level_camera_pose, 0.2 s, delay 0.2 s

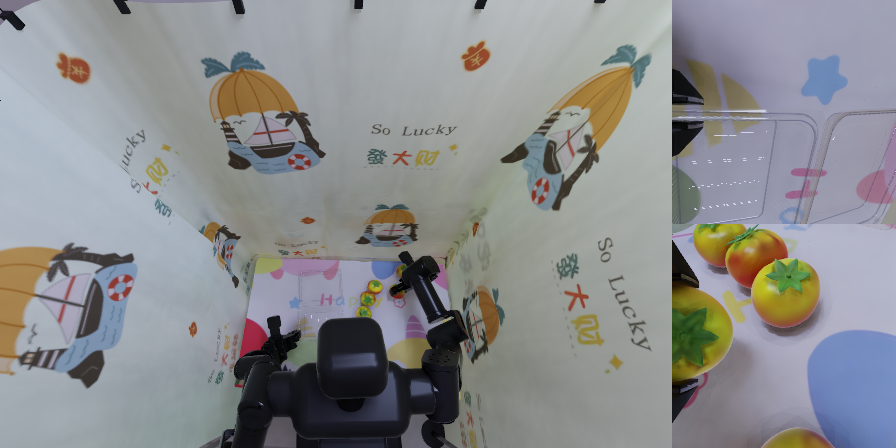R 259 1380 320, -46 85 -24, 80 52 29, 68. L -206 1402 140, 35 82 44, 91 -41 5, 12. Camera 1454, -2 90 44, 100 2 0
R565845330454585476580552529068 L449851285535582544591459505012

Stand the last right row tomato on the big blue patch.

R566835330454586476581551530052 L449851285535582544591459504003
